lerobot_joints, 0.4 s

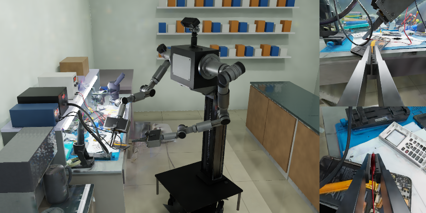R joints 135 -99 -103 -43 27 51 -37, 664 -26 28, 51 48 -72, 69 -73 0, 8. L joints -67 -110 120 -81 25 -8 4, 531 27 47, 84 -52 -17, -53 -85 0, 3. Torso joints 666. Base. Camera 1132 1515 861, -44 -83 -34, -88 47 0
{"right_j1.pos": 135.0, "right_j2.pos": -99.3, "right_j3.pos": -103.2, "right_j4.pos": -42.9, "right_j5.pos": 27.4, "right_j6.pos": 50.7, "right_j7.pos": -36.8, "right_grip.pos": 8, "left_j1.pos": -67.2, "left_j2.pos": -109.8, "left_j3.pos": 119.7, "left_j4.pos": -81.4, "left_j5.pos": 25.2, "left_j6.pos": -8.1, "left_j7.pos": 3.6, "left_grip.pos": 3, "t1.pos": 665.8, "forward.pos": 0.0, "left.pos": 0.0, "turn_left.pos": 0.0}

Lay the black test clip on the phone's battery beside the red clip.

{"right_j1.pos": 134.4, "right_j2.pos": -99.1, "right_j3.pos": -103.2, "right_j4.pos": -45.1, "right_j5.pos": 27.2, "right_j6.pos": 52.0, "right_j7.pos": -36.3, "right_grip.pos": 3, "left_j1.pos": -67.2, "left_j2.pos": -109.8, "left_j3.pos": 119.7, "left_j4.pos": -81.4, "left_j5.pos": 25.2, "left_j6.pos": -8.1, "left_j7.pos": 3.6, "left_grip.pos": 3, "t1.pos": 665.8, "forward.pos": -0.2, "left.pos": 0.0, "turn_left.pos": 0.0}
